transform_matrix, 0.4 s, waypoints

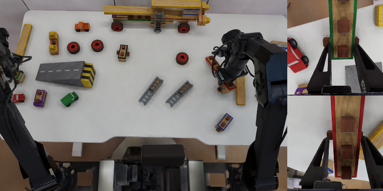R 360 -290 54, -11 -3 -99, 33 -94 -1, 47. L 390 536 51, 6 24 -97, 97 -25 -1, 31. Camera -1 33 954, 32 0 -95, 0 -100 0
right matrix: 0.938 0.328 -0.112 0.360 0.327 -0.945 -0.026 -0.290 -0.114 -0.012 -0.993 0.054; gripper: 0.047
left matrix: 0.242 0.969 0.057 0.390 0.937 -0.249 0.244 0.536 0.250 -0.005 -0.968 0.051; gripper: 0.031

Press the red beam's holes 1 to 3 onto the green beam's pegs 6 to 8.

right matrix: 0.939 0.329 -0.101 0.361 0.329 -0.944 -0.016 -0.290 -0.101 -0.018 -0.995 0.060
left matrix: 0.242 0.969 0.059 0.391 0.937 -0.249 0.244 0.537 0.251 -0.004 -0.968 0.055; gripper: 0.000
